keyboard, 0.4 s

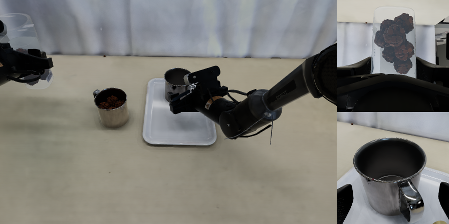R 64 433 476, -40 40 83, 90 0 44, 98. L -327 320 459, -6 39 92, -100 1 -7, 67. Camera 492, 2 74 67, 100 -3 0

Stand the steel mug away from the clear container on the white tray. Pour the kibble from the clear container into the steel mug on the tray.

R> a9 r45 s55 q3 L> x40
